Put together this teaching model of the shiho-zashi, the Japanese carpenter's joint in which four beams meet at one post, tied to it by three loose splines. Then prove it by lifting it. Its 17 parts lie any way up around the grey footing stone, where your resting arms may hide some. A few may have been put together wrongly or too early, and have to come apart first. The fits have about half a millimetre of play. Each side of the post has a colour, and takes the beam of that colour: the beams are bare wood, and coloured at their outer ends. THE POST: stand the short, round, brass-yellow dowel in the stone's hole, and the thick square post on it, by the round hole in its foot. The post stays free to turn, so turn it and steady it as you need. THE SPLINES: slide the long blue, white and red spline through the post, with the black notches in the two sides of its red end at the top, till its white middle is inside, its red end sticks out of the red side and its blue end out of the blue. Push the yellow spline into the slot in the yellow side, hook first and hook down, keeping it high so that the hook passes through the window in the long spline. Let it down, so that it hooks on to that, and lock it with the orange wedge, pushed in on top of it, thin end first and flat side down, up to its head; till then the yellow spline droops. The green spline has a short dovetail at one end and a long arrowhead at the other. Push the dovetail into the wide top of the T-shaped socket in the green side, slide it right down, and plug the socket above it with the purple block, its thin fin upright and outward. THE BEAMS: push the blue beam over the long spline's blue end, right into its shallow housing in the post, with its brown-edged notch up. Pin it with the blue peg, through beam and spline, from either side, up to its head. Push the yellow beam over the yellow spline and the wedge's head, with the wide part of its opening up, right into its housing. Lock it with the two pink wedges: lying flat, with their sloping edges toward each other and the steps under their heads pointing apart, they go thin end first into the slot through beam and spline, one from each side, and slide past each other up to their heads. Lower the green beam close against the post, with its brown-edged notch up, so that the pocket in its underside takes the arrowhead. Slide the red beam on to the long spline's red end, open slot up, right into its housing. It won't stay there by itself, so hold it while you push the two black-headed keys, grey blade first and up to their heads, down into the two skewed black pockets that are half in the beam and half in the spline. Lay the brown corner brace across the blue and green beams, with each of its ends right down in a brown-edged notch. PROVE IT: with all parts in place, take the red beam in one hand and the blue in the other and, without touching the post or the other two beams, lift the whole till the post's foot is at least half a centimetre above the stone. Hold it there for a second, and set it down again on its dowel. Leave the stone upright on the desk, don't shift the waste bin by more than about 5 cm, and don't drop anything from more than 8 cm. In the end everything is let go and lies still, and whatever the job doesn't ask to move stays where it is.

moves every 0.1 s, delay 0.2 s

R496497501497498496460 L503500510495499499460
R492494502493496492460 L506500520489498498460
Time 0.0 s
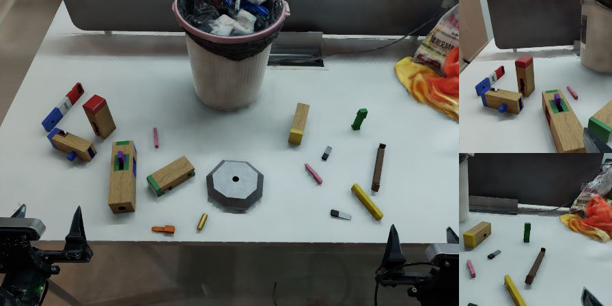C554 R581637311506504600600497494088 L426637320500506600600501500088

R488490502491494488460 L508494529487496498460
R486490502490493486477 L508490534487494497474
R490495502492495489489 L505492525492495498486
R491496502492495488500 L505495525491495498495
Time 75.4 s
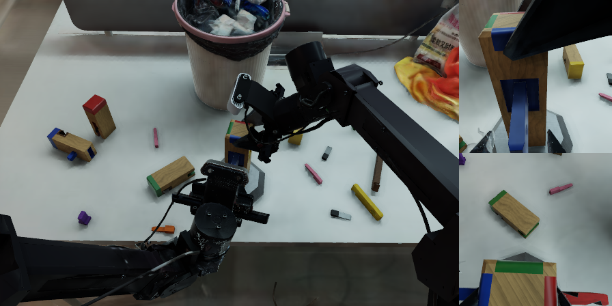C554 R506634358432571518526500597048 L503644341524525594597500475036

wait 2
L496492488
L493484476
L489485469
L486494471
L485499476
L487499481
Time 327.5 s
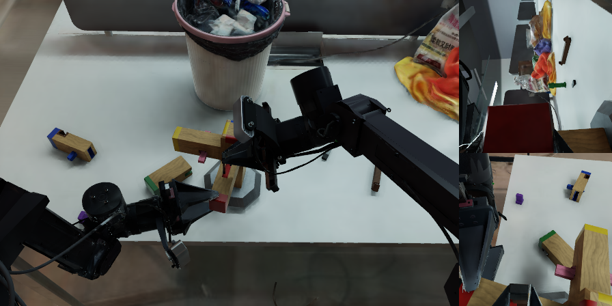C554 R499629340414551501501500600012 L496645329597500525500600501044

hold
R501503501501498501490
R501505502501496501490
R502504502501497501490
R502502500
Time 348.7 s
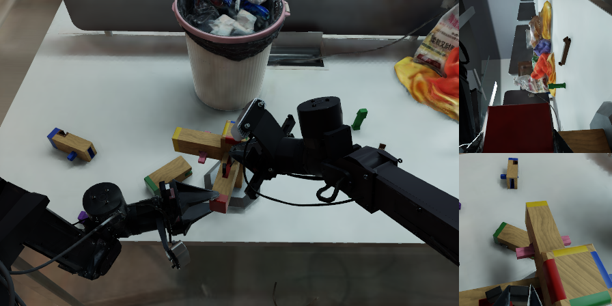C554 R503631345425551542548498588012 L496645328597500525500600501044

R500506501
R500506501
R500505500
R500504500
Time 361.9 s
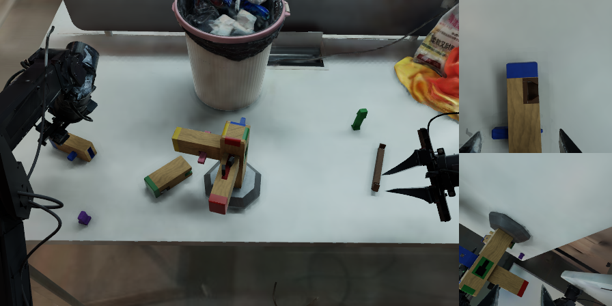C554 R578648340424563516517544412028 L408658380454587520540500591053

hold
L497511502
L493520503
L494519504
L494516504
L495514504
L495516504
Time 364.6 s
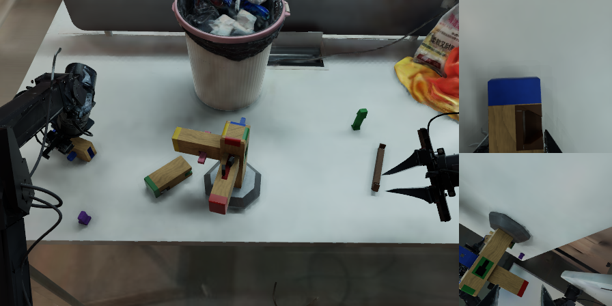C554 R578648340424563516517544412028 L403672382454587520541500591032

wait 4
L503487501500502500490
L506473503499505500490
L515471507499512500490
L523476510499518500490
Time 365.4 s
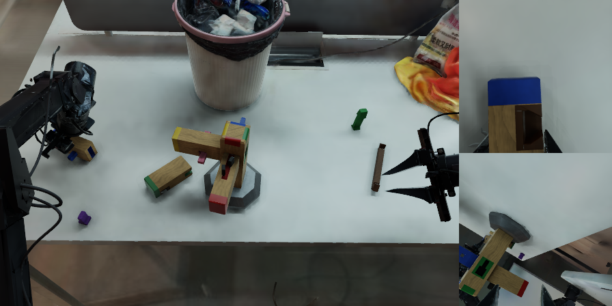C554 R578648340424563516517544412028 L404671382456588520542500591032

L530485511498522500490
L530486511498523501490
L529483511499523501490
L529480512500522501490
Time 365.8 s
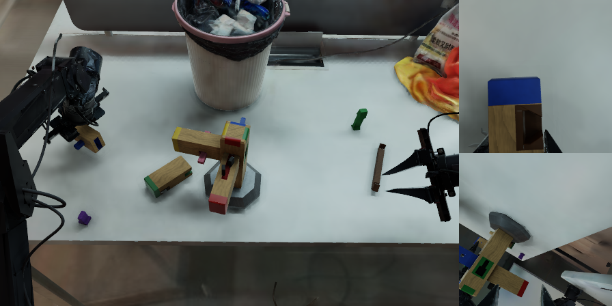C554 R578648340424563516517544412028 L413663385463589527560501580032

L529479510501522502490
L530480509501523502490
L530479508501523502490
L530478508502523502490
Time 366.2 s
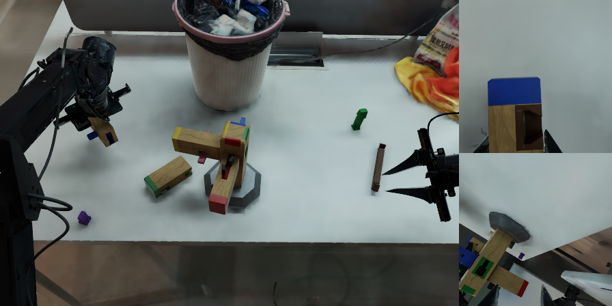C554 R578648340424563516517544412028 L425658388473590535580501560032

L531476506503522502490
L532475506503522502490
L532476504504523502490
L532476502504523503490
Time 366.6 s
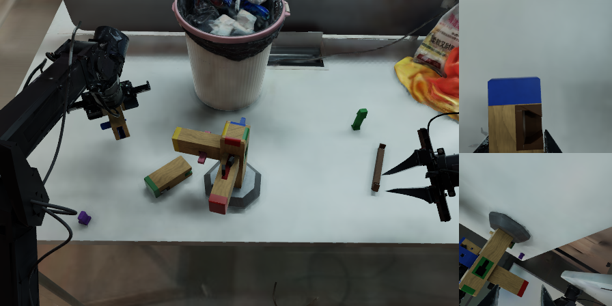C554 R578648340424563516517544412028 L437651390484589542594500535032

L532476502505522503490
L533475502506522502490
L533475500506522501490
L533473500507522501490
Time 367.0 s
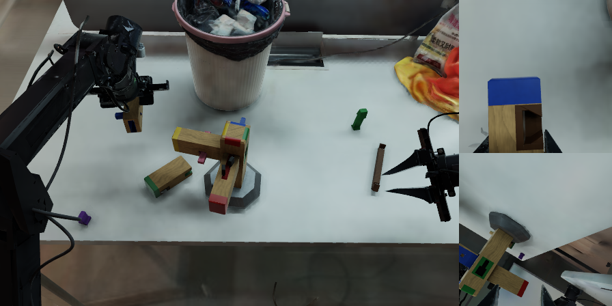C554 R578648340424563516517544412028 L450644389496588547600501508032

L534473499508522501490
L534473498509522501490
L535473497509522501490
L534474496509522501490
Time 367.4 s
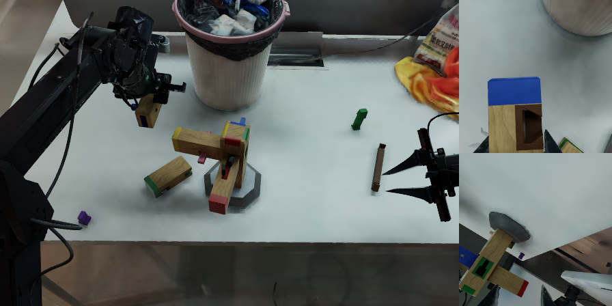C554 R578648340424563516517544412028 L462636387510585551598501481032

L535475494509522501490
L535474494510522500490
L523479498509514499490
L523480497509514499490
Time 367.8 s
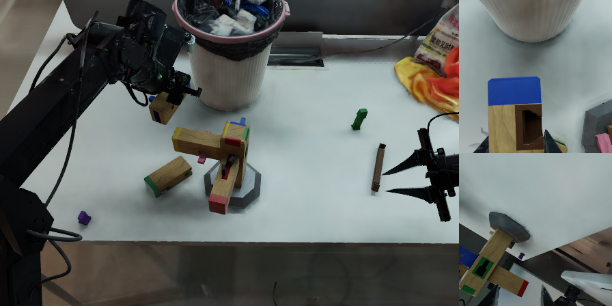C554 R578648340424563516517544412028 L474629383523582552589503455032

L527479494509516499490
L521483496508513499490
L526482494508515498490
L529480492509517499490
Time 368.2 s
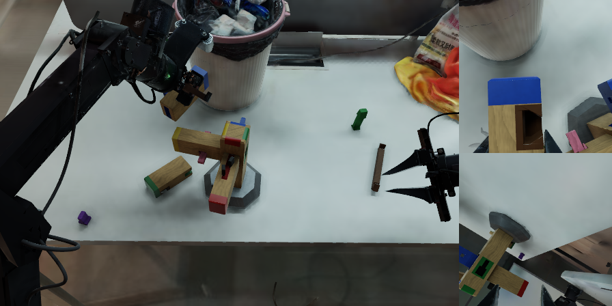C554 R578648340424563516517544412028 L483623380534578553580506440032

L522483495508513499490
L527480492509514498490
L530478491510516498490
L522482495508513498490
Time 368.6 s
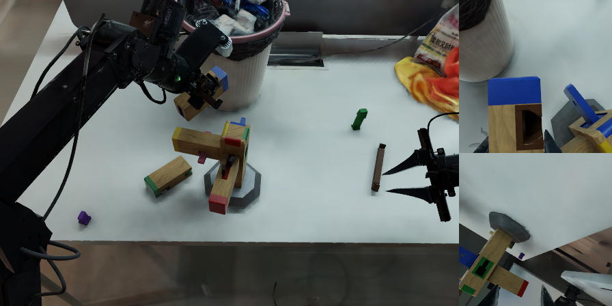C554 R578648340424563516517544412028 L492619375544575550568508427032

L526482492508515497490
L530482489509517497490
L524485493508513498490
L529484491508515497490
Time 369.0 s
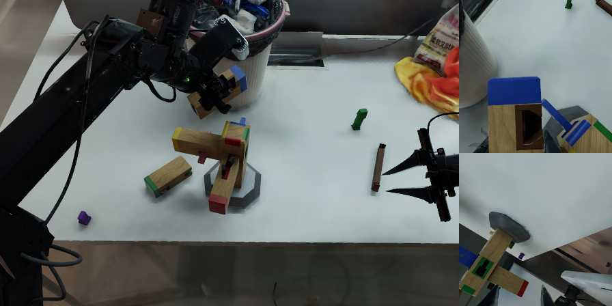C554 R578648340424563516517544412028 L500615371554571546555512417032

L531484490509517497490
L524490493507513498490
L528494490506515498490
L532494489508518497490
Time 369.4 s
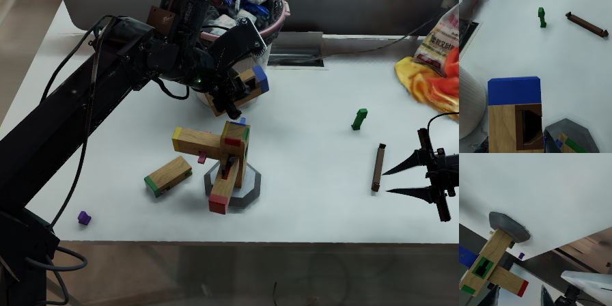C554 R578648340424563516517544412028 L509610366563566540540517410032

L538495485509522497490
L541497484509523497490
L540500485510522497490
L538504486510522497490
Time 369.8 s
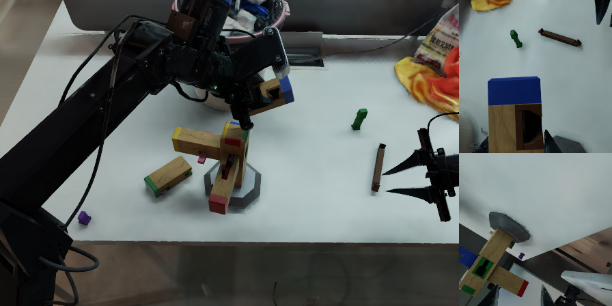C554 R578648340424563516517544412028 L520609360573562530519523405032

L537507487511522497490
L537509488512522497490
L536513489513521497490
L535516489514521496490
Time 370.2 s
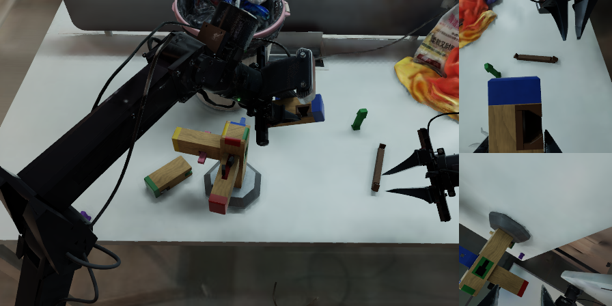C554 R578648340424563516517544412028 L532613354580559515495531405032

L533519490515520496490
L532521492516519496490
L530524493517519496490
L529525494518518496490
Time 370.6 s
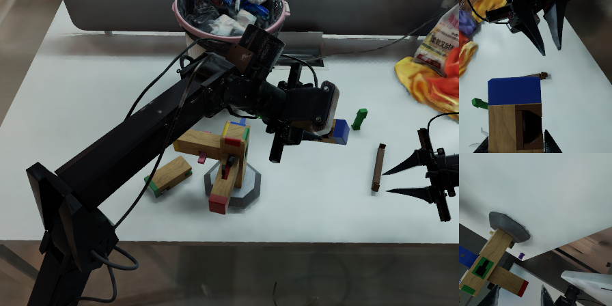C554 R578648340424563516517544412028 L544620350583556503474544414032

L526526495518517496490
L525525495519517495490
L523525495519517495490
L521525496520516495490
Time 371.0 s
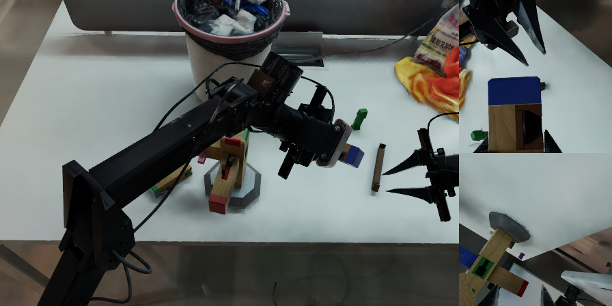C554 R578648340424563516517544412028 L552632347584554496459560432032

L519524496520516495490
L518524496520515495490
L517522495520515494490
L516522495520515494490
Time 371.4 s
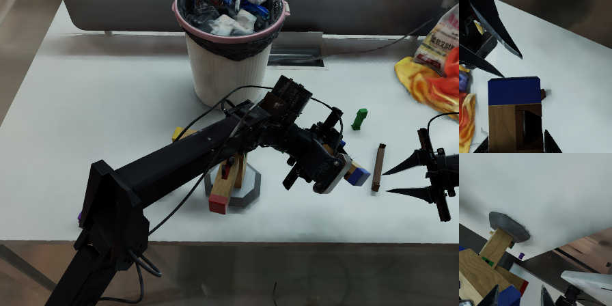C554 R578648340424563516517544412029 L558642345585552492450574455032

L515520494520515493490
L513519494520515493490
L513518493521514493490
L512516492520514493490
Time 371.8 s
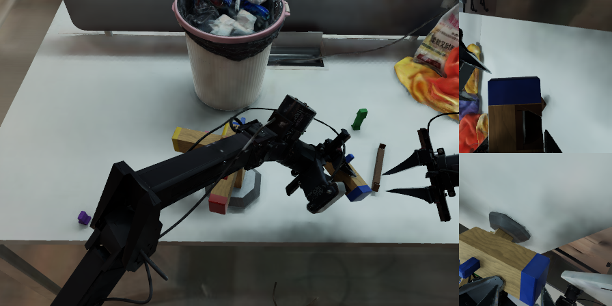C554 R578648340424563516517544412029 L562652343586550489449584481032

L509508494514510495490
L508506494513509495490
L507506494513509494490
L507508494513509494490
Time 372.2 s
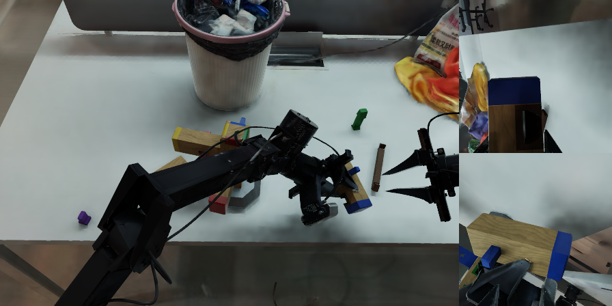C554 R578648340424563516517544412029 L565658341587548487452588504032

L507506494512509495490
L506504494511508495490
L506504494511508495490
L506503495509507495490
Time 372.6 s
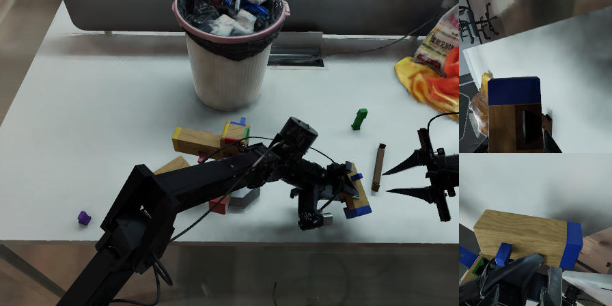C554 R578648340424563516517544412029 L566662340587546486457588520032

L505503495509507496490
L504503494509507496490
L504502495507505496490
L504500496504504497490
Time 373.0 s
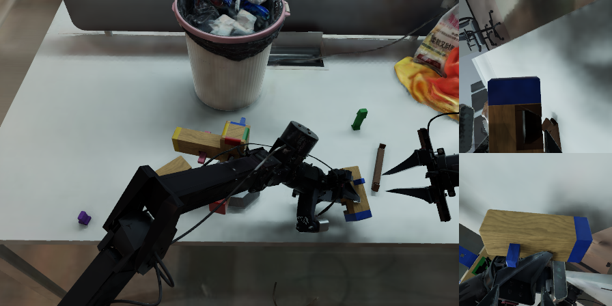C554 R578648340424563516517544412029 L567663338588545485461586532032

L503498498502502497490
L503498498501502497490
L503498498501502497490
L503497498501502497490
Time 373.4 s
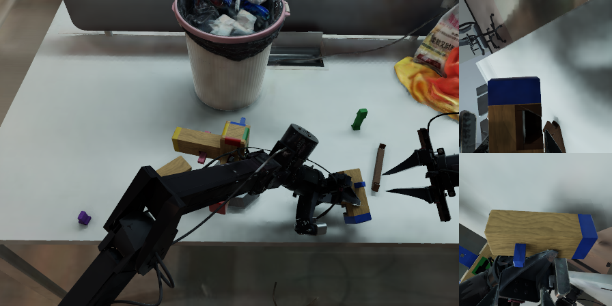C554 R578648340424563516517544412029 L567664338588545484463585536032

L502498499
hold
hold
hold
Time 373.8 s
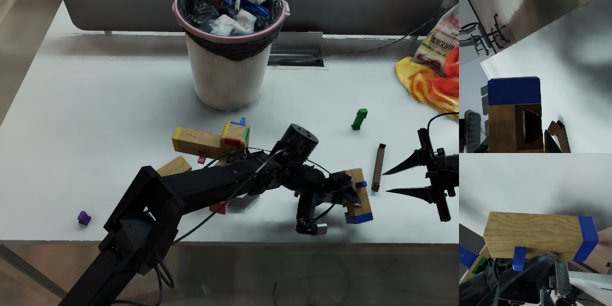C554 R578648340424563516517544412029 L568663337589543483465586537032

hold
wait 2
R493504502
R487508504500499500500
R488507504
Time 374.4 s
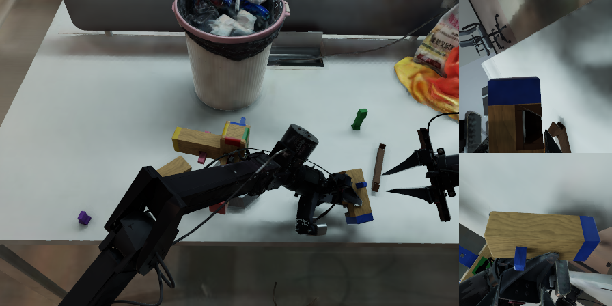C554 R578648340424563516517544412029 L568664337589543483465586537032

R491505504
R492505504
R491504504
R492502504502500501500
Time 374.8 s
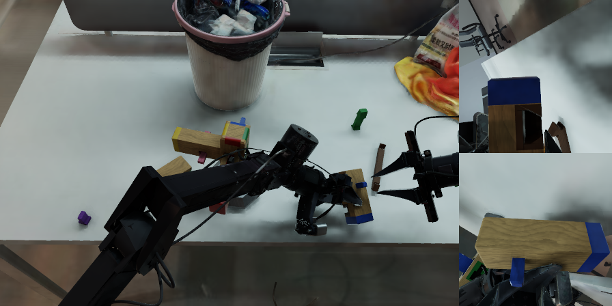C554 R574651341424563515518543412029 L568664337589543483465586537032

R495501503
R495501503
R494502502
R493502502
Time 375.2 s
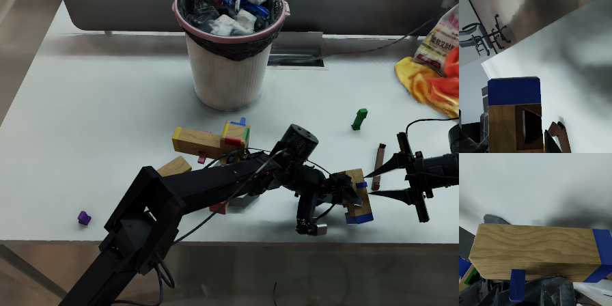C554 R571653342423562515518544412029 L568664337589543483465586537032

R496500502
R499498502
R500497502
R500497501
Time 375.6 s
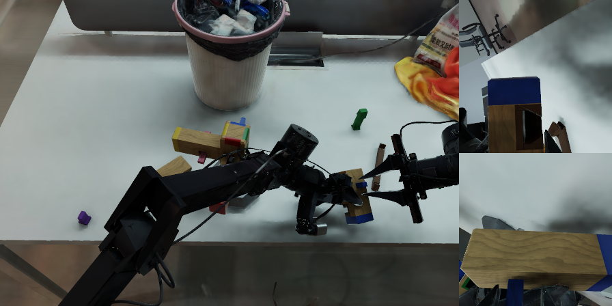C554 R570655342423562515518543412029 L568664337589543483465586537032

R500497501501500500471
R500497501501500500471
R500497501501500500485
R500498501500500500491
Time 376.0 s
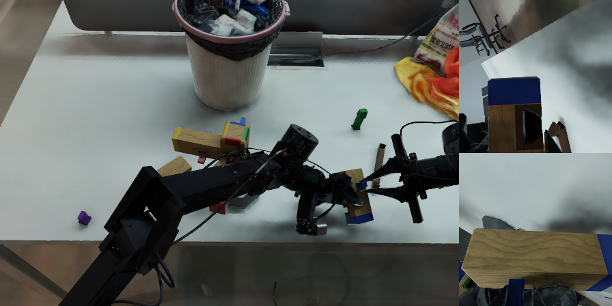C554 R570655343423562515518544412013 L568663337589543483466586537032

R500499500500500500491
R500499500500500500490
hold
hold
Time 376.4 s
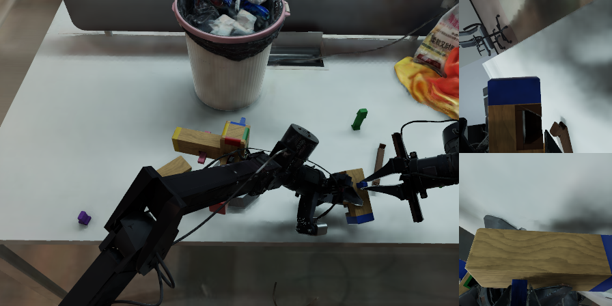C554 R570654343423562515518544412010 L568663337589542483466586537032

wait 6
R502495498
R504491496
R505487494
R505486494
R505486494
R505487493
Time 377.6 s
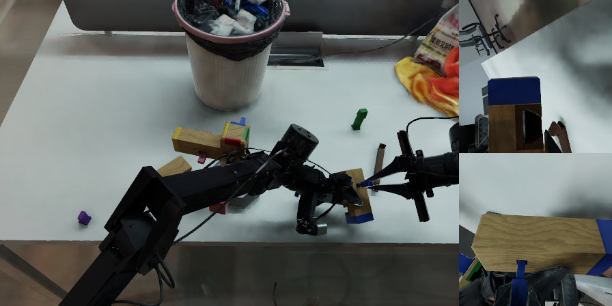C554 R571651341423562515518544412010 L568663337589543483465586537032

R505487493
R506487494
R504492496
R502498498
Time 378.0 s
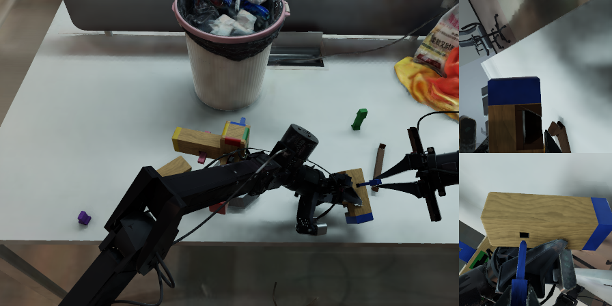C554 R573645339423562515518544412010 L568664337589543483465586537032

hold
hold
hold
R502503500504498496490 L499499500496498501490
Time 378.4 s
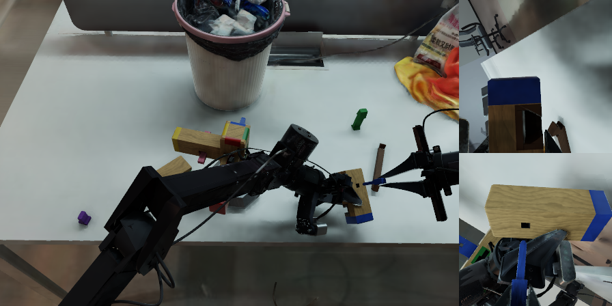C554 R574643338423562516518544412010 L568664337589543483465586537032

R504504499507497492490 L499498501492495502490
R508506498511495487490 L498497503487491503490
R510508499513494484490 L498495504484489504490
R511509500515494483490 L497492505483488504490
R511509500515494483490 L497490505483487503490
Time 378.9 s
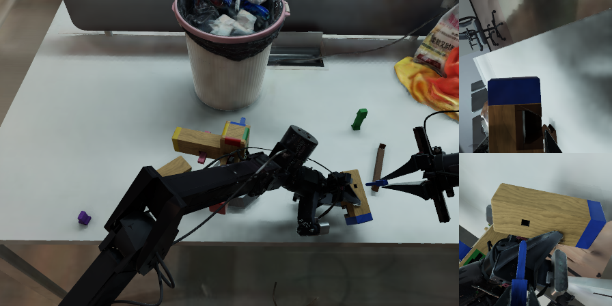C554 R575644338429567519525550417010 L567665338588544484460588524032

R512508501515494482490 L498489506483486503490
R512509502515493482490 L498491506482486503490
R513510503515493482490 L498492505482486503490
R513510503515494482490 L497491505482486503490
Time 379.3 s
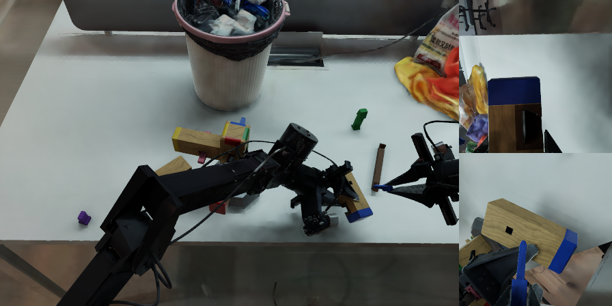C554 R578646336441577526542556429010 L566664339588547488453588498032

R513510503516494482490 L497490505483486503490
R513510504516494482490 L497491505483486503490
R514511505516494482490 L497492505482486502490
R514511506516494482490 L497492505482486502490
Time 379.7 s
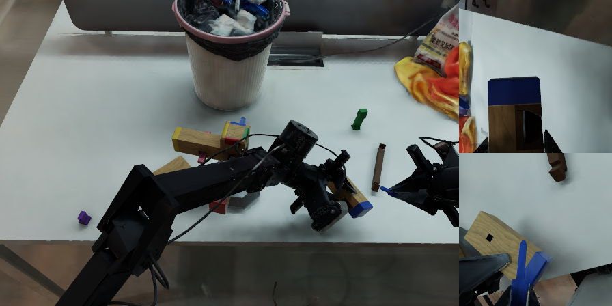C554 R581649335455582536559557443010 L565662340587549492451582471032

R515511507517494482490 L497491505483486502490
R515512508517494481490 L496490505483486502490
R515512508517494481490 L496489506483485501490
R515512508517494481490 L496489506483485501490
